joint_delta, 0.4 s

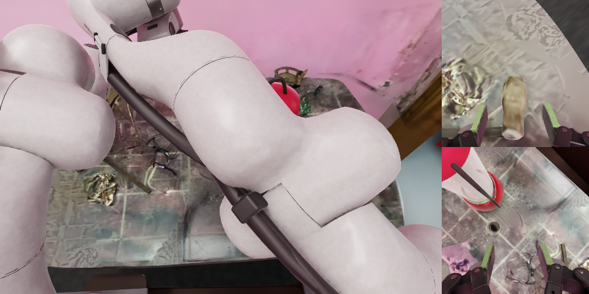R joints -104 -46 118 -64 30 67 156, 463 46 319, -31 -29 -91, -73 68 2, 61. L joints 148 -35 -145 -114 2 116 -140, 477 416 60, -46 34 -82, 61 80 0, 73. Camera 5 9 855, 51 -4 -86, -5 -100 1

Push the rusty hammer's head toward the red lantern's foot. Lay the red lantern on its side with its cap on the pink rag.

R674640371328358575251500 L500500500500500500500499
